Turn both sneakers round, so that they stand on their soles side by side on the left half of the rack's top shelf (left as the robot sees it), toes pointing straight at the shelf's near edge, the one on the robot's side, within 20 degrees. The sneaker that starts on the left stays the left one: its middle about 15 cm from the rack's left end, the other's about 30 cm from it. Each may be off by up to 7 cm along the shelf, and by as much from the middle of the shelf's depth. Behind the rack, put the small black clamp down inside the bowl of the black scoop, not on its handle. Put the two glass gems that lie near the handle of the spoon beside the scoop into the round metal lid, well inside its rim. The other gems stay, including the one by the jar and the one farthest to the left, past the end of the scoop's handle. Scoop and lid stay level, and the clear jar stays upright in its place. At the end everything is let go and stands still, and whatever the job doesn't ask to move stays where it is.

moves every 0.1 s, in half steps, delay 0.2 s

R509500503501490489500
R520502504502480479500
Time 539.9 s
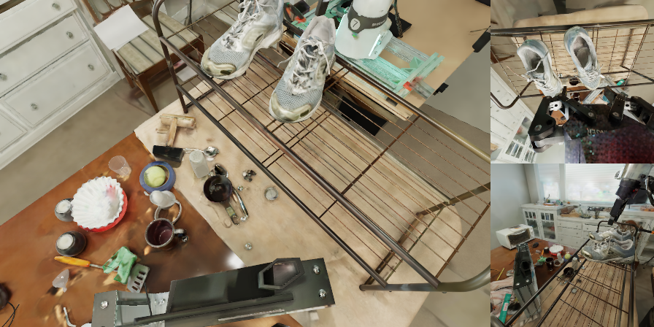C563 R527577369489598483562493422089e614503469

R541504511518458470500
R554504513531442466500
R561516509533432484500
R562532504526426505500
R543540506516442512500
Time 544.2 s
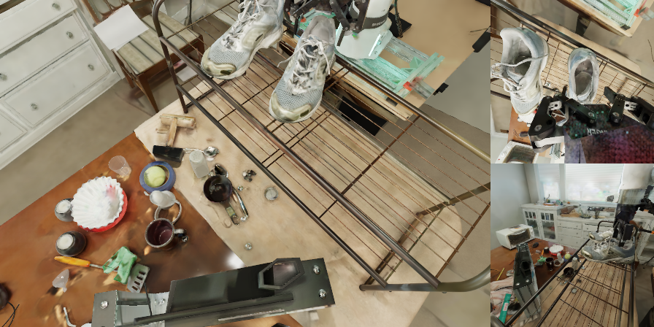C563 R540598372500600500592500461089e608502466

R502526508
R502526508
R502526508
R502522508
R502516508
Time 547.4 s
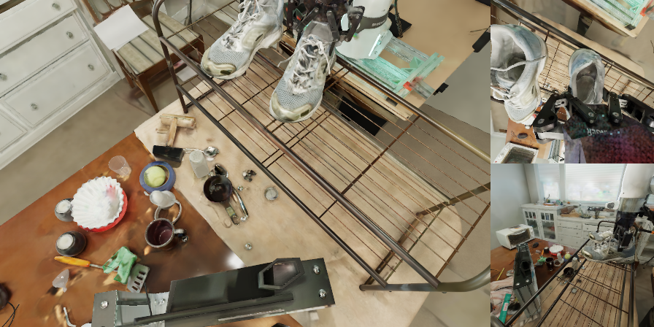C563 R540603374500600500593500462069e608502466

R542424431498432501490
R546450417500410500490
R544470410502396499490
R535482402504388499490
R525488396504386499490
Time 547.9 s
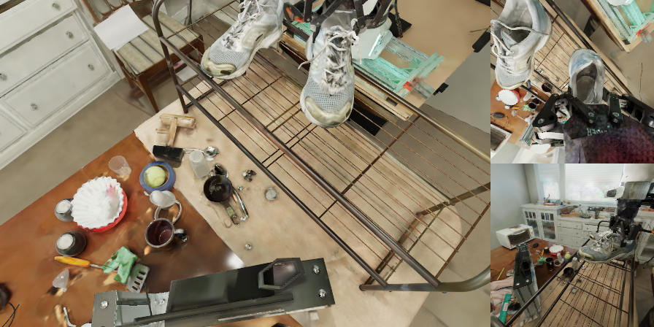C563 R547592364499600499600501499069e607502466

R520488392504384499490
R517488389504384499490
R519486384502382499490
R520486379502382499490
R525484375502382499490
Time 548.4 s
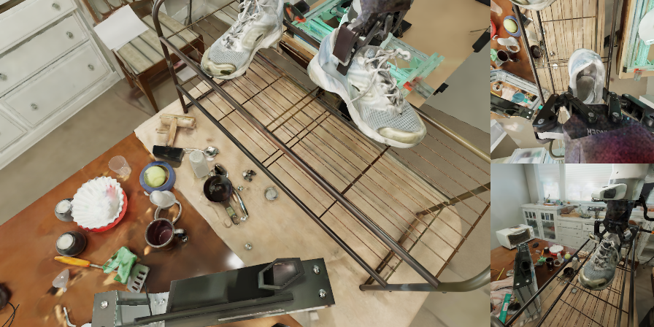C563 R554592347500600499575501566069e600501456

R531484374502382499490
R538486370504382501490
R546486367504382501490
R557486364504384501490
R564488364504384499490
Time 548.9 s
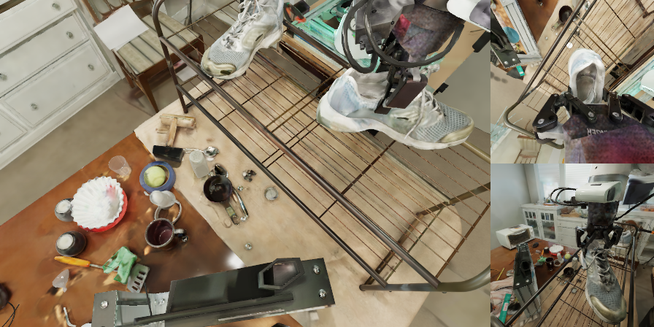C563 R561592327500600499509501600069e595502441

R561498375502396499490
R556510387502408499490
R540526417504434499490
R526538440503456497490
R509542462503476497490
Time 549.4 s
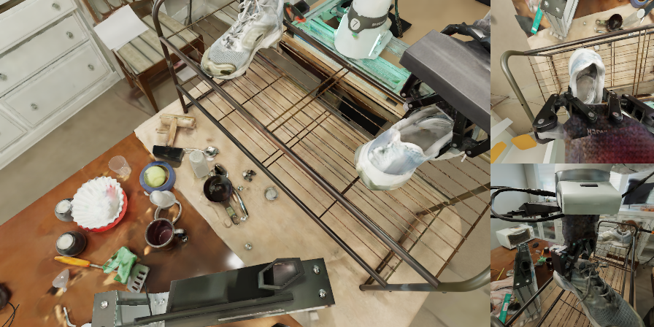C563 R574593307499600499445500583069e592507426

R501542475499488498490
R496532478
R496524480
R498514486
R498506488
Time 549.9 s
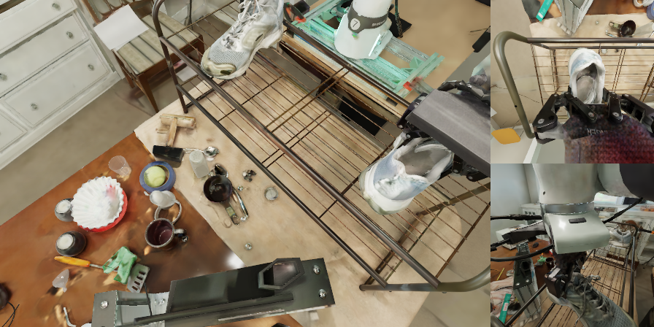C563 R576602302500600502433499574069e591510418

R499504490
R499504490
R499504490
R499504490
R499504490
R499504490
R499502490
R499502490
R499504490
R500502492
R500502492
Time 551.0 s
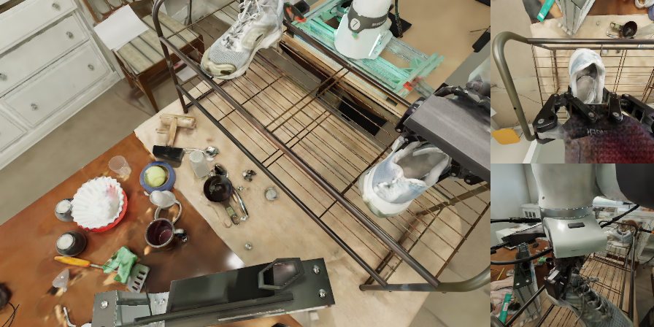C563 R576603302500600501433499574069e590511418

R500502492
R500502492498500499520
R500502492498500499520
R500502494500500500520
R499502498500500500514
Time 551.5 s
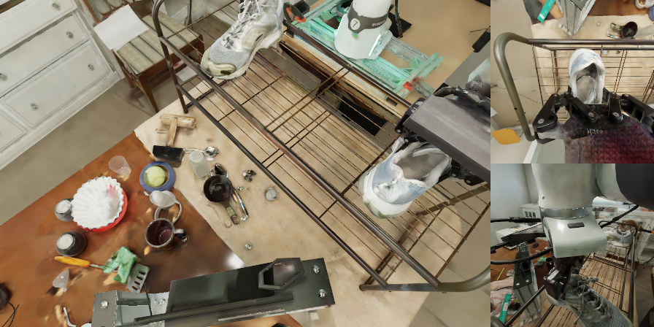C563 R576603301500600500433500574072e590511418

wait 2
R499498504
R499498504
R501498504
R501498504
R501498504
R501498504
R499478504
R499458504
R497402509502506499500
R492354515502510499500
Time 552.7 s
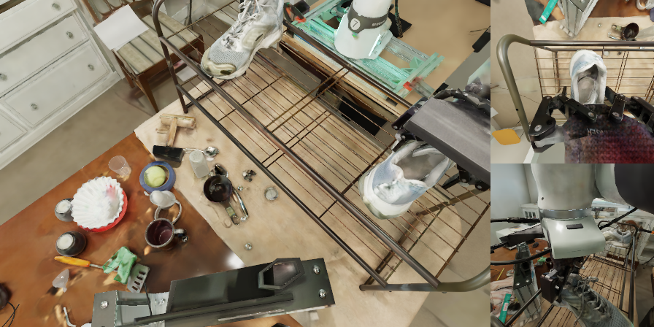C563 R576603300500600500433500574089e590511418

R468340553500546500500
R445348589499580498500
R425396625499610498500
R415438647499626496500
R415478661498636494500
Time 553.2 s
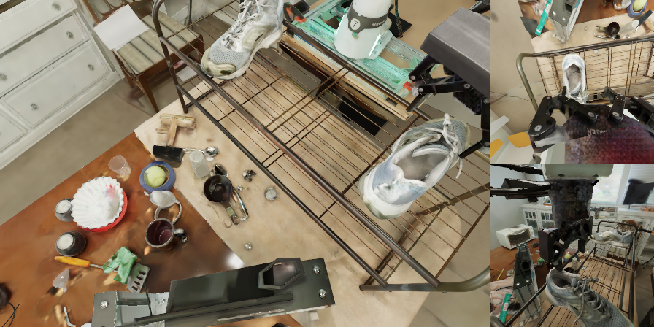C563 R569581306498600500450499587089e591508425

R419498668498640494500
R421506670496642495500
R425504667494642495500
R426502662491642497500
R424502658489642497500
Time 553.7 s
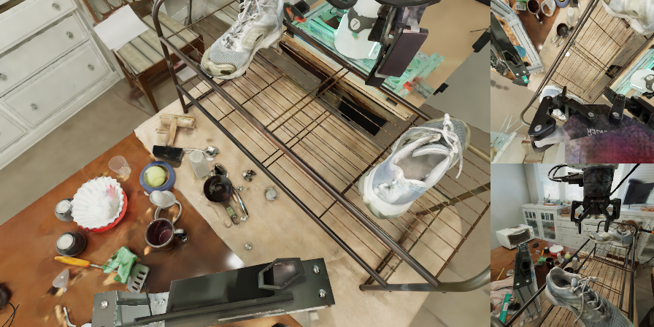C563 R548575334498600504531497595089e594502443

R425502654489642499500
R424504650489642499500
R423504646490642501500
R420504645490642501500
R418510644490642503500
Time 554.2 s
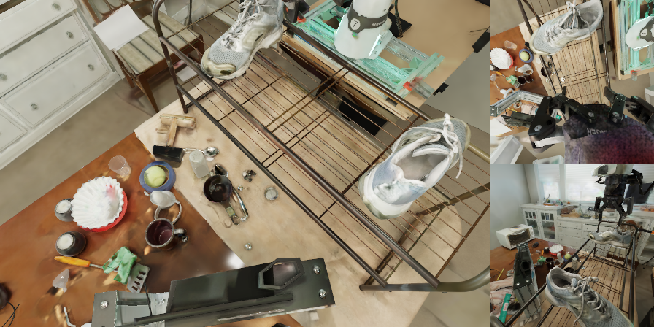C563 R530575364500600504593499537089e600501458

R413514643491642505500
R423538625493626504500
R433560610493610504500
R458566569495576504500
R480564537497548505500
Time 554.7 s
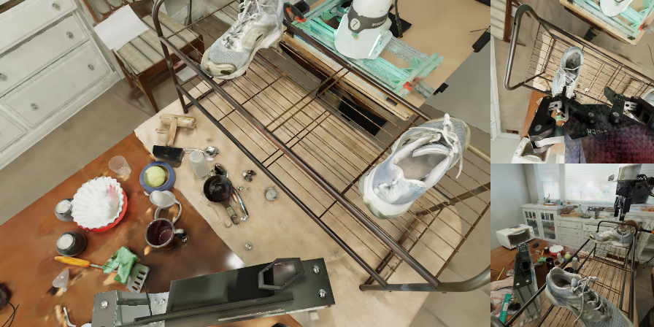C563 R513578391502600502589500455089e605501464

R495542512497526505500
R500522500497514505500
R499508498497508505500
R499500498497506505500
R499500498497506505500
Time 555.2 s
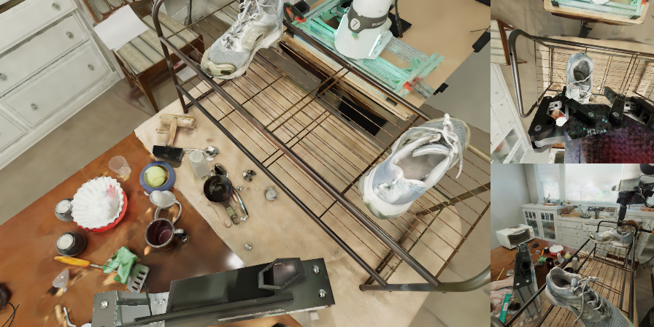C563 R509587398502600501575499434089e606501464

R499500498497506505500
R502500499497504503500
hold
R504498501
hold
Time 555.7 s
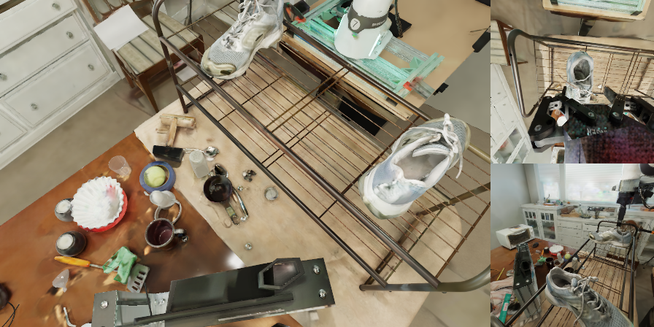C563 R509587397500600501574500433089e606501464

hold
hold
hold
hold
hold
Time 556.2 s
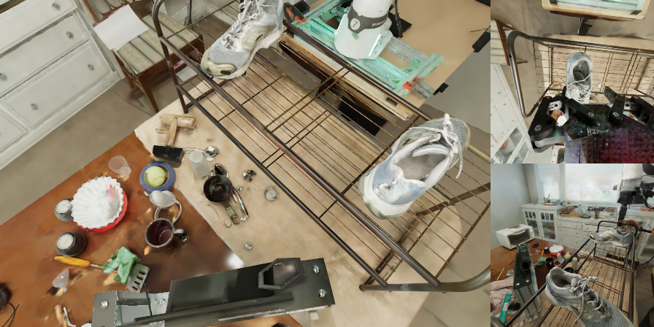C563 R510587398500600500574500432089e607502465

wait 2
R494526495500496500500
R489550493500494500500
R492550494502494499500
R493556496502494499500
R493554496502494499500
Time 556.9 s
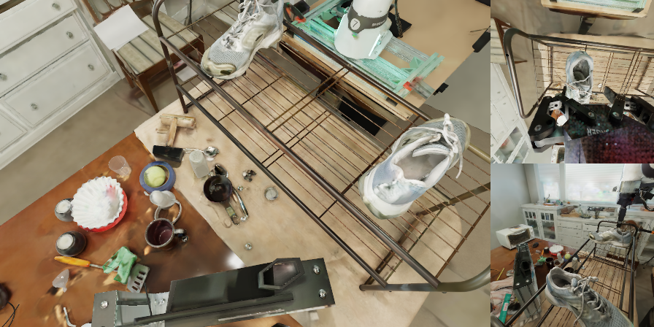C563 R509590397499600499574500433089e607502465

R493550498500494500500
R494544500499494498500
R494538500
R494530500
R496526499
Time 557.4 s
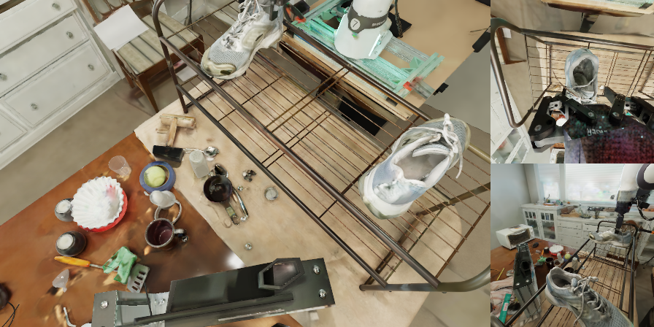C563 R509599397499600500574500433089e604501464

R496524499
R496524499
R496526499
R496520499
R496514499
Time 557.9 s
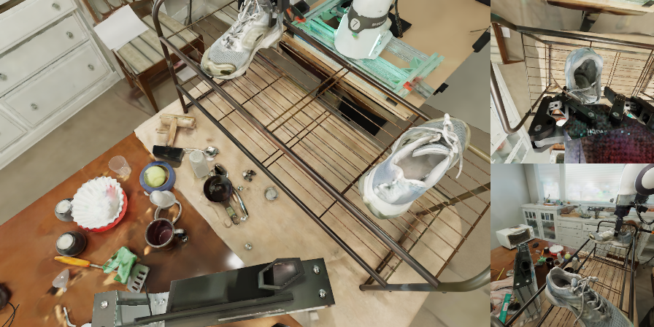C563 R509603397499600500575500433089e603501463

R496508499
R496506499
R496504499
R498504499
hold
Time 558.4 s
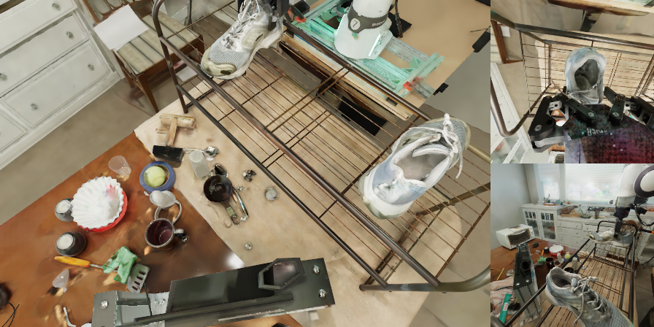C563 R508604397499600500575500434089e602501462

hold
R499498496
R499496496
R499496496
R499496496
R499498498
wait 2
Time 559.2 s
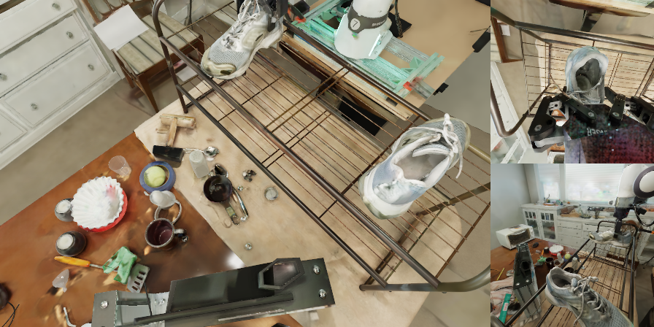C563 R508605397499600500576500435089e602501462

hold
hold
hold
hold
R501498502502500499460
R501498502502500499460
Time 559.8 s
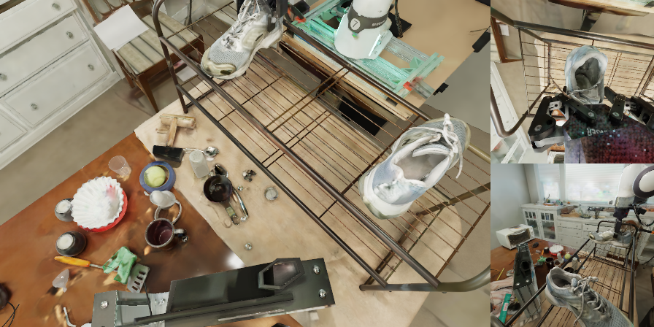C563 R508605396500600499576500435089e602501462

R501498502502500499460
R502500501502500499460
R501502502502500501460
R501502502502500501460
R501480502502500501460
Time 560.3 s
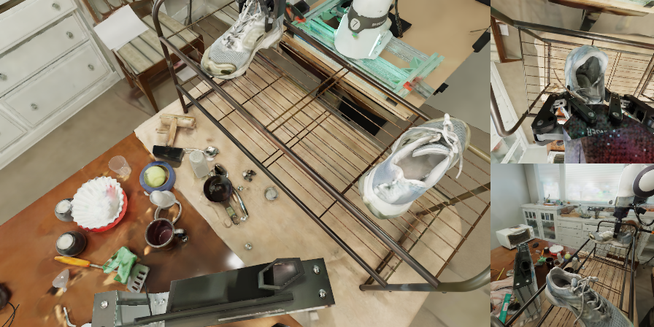C563 R508605396500600499576499435074e602501462

R501460502
R506430498502490501490
R508404493501480502490
R519410486499456502490
R529428477499434502490
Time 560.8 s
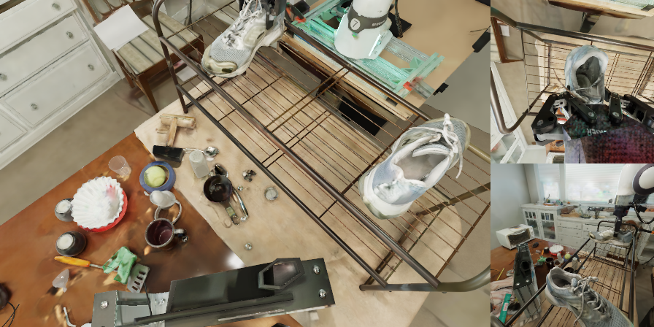C563 R508601396501600500577499437074e602501462

R538454466499414502490
R542472458499402502490
R538480453499394502490
R535482450499390502490
R530482447499388502490
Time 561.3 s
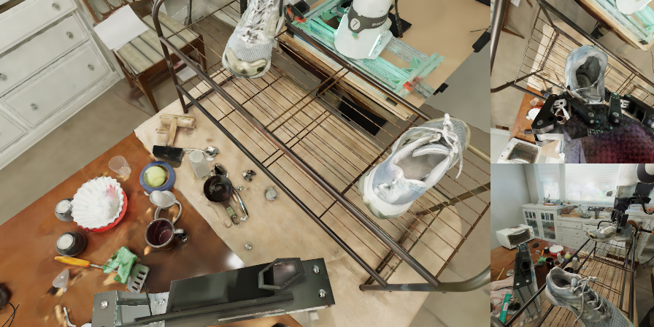C563 R513593390501600500597499477074e603501463

R526482442499388502490
R522484433499388502490
R520486427501388502490
R521486418501388502490
R524488411501390502490
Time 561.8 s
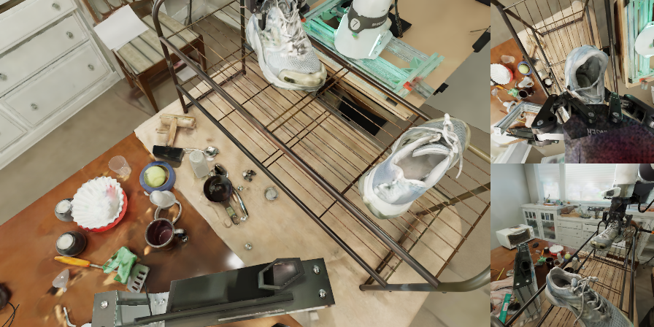C563 R520592378501600499589499546073e601501463

R528486406501390502490
R533486400501390502490
R540486396501388502490
R547486392499388502490
R558486387500388500490
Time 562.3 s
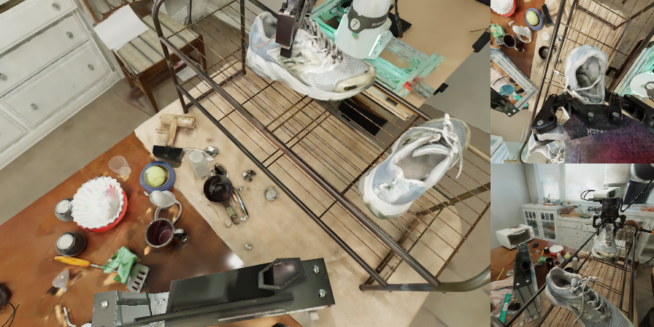C563 R526593362500600500538500593073e596501457

R565484382500390500490
R577486375499390498490
R589486371499392498490
R588498382499408498490
R583508394499426498490
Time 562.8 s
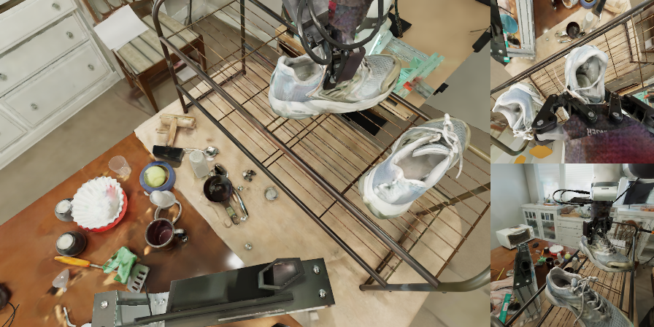C563 R538593342499600501468499595073e593502447

R561524423499452496490
R538534447497472497490
R517540466495488497490
R503540476493496498490
R503532482493498498490
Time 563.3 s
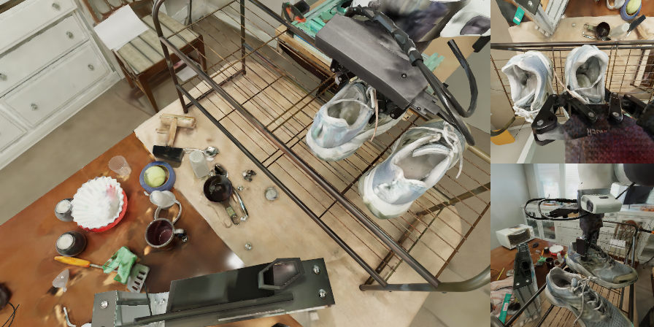C563 R552598327500600503434498575073e591504436

R503526489494498500490
R504512493494500500490
R505502494492500500490
R505498494492500500490
R505498494492500500490
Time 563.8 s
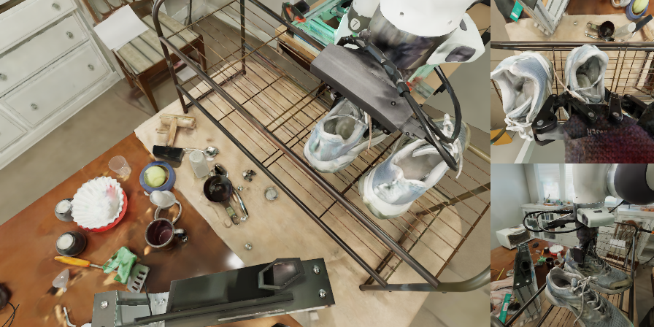C563 R551605325500600503433497574073e590505432

R505498494492500500490
R505498494492500500490
R506498498494500500490
R506496500
R507496502
R507496502
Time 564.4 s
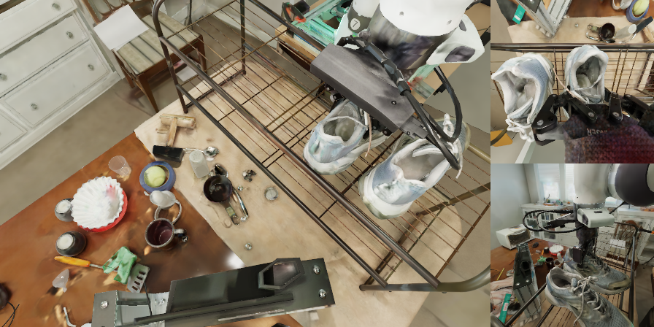C563 R551605324499600501433499574073e590505433

R507498502
R506498500
R504498501
hold
hold
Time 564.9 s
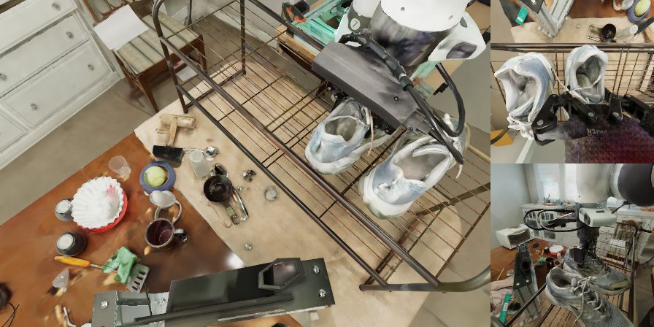C563 R552605324500600499433500574073e591504434

R497498503
R497498503
R497498503502500499516
R497498503502500499516
R497498503502500499516
R497498503502500499510
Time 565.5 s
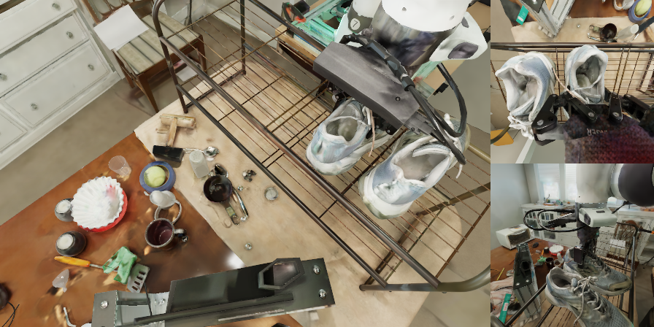C563 R552605324500600499433501574076e591504434

hold
hold
hold
hold
hold
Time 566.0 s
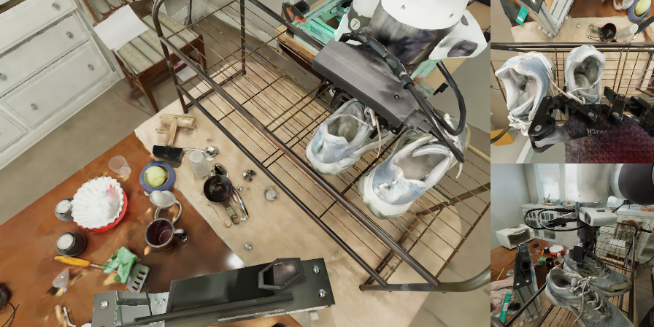C563 R552604325500600500433500574089e591504434

hold
hold
R499482496
R499462498
R494414495500504500500
R491372497499508502500
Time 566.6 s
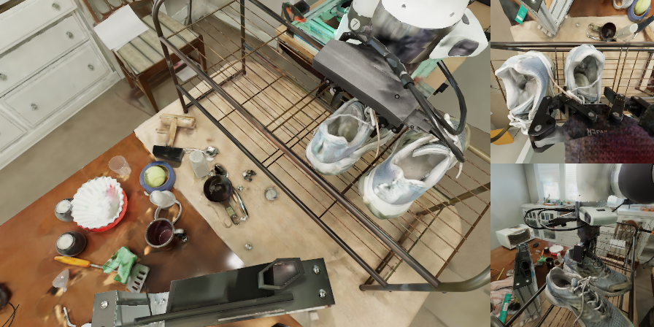C563 R552603325500600500433500574089e591504434

R450378486494546508500
R410404477492582515500
R374466471495612518500
R354518466499626519500
R352560459505632515500
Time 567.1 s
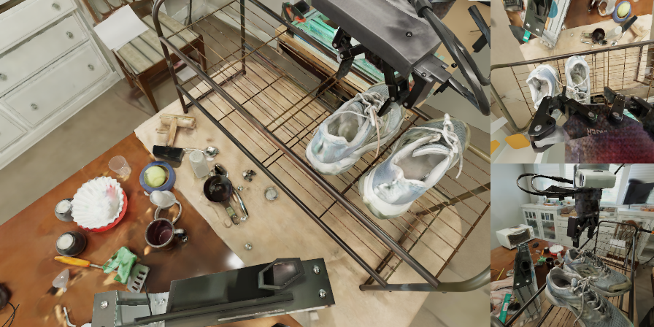C563 R546584323498600497451502587089e590504435

R354582452508634514500
R360594450510634514500
R362598452510636514500
R372606457513636515500
R378610462514636512500
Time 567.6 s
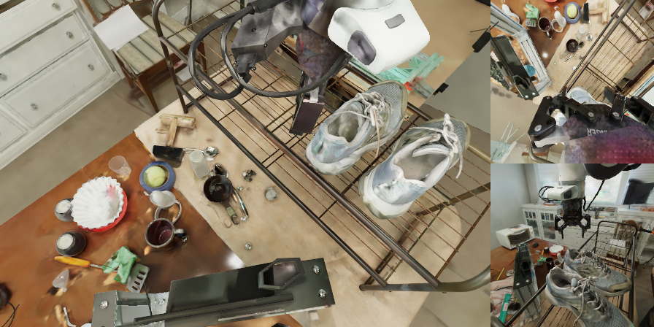C563 R522593320493600504530498595089e583510422

R390622468516636512500
R401632469517636507500
R414648478518636505500
R424660483520636504500
R438674494523632501500
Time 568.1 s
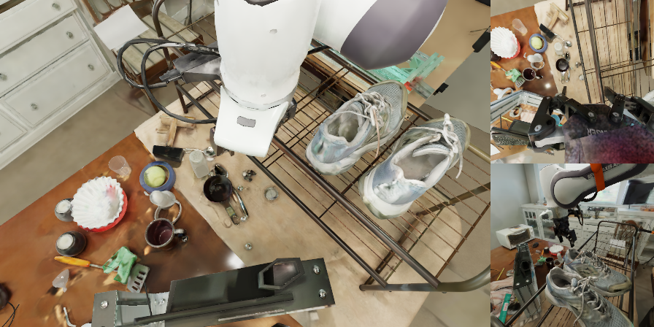C563 R504613318499598519591493541089e571528403

R449682503527628498500
R465682515526618496500
R475678522526608496500
R486666531525596494500
R498652536525590493500
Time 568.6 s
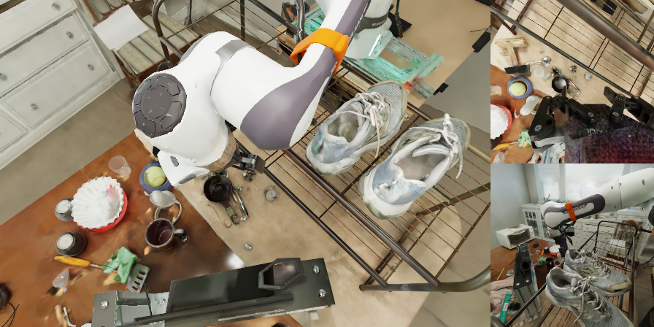C563 R497643321522594527592489463089e557554393

R506636542524584491500
R511626545524580489500
R512614547523580487500
R514608548523580485500
R513594544523576485500
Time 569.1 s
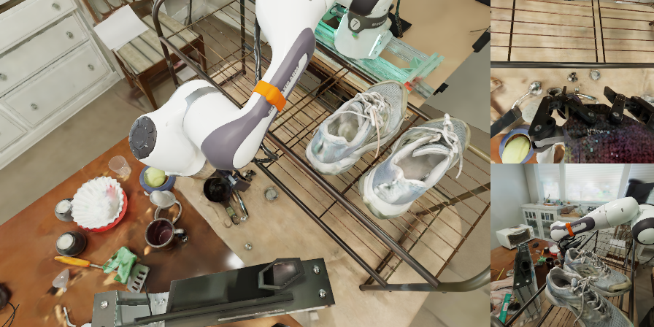C563 R498669330543587524561492421089e548570393

R513582542521572485500
R509562529516560491500
R508548519513548494500
R507532508510532499500
R505522503509522502500
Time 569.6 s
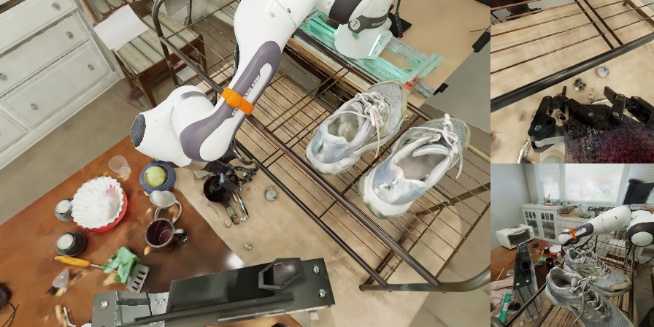C563 R500682338559580512525496403089e542576398

R504518499507514502500
R504516499505512503500
R502516499505510503500
R501516502506510505500
R499514504503508503500
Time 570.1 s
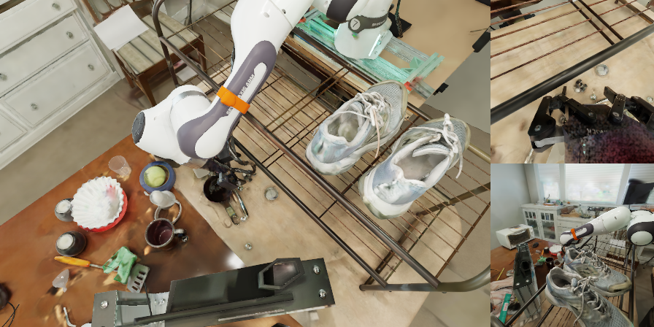C563 R501684338561579509518498402089e542576398

R500510506502506501500
R500502506
R499496504
R499492502
R498492501
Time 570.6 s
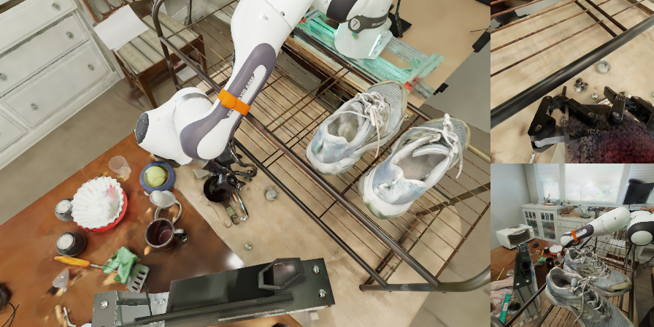C563 R501687338561579508513500401089e542576398

R501496502
hold
R501502504
R499504504
hold
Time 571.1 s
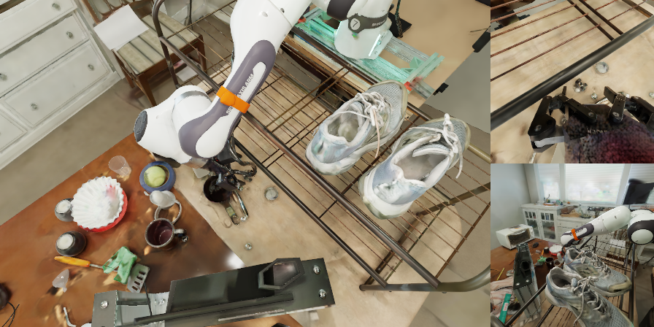C563 R501685338561579507513499401089e541575399

hold
hold
hold
hold
R510510499505504503460
R521516500509508503460
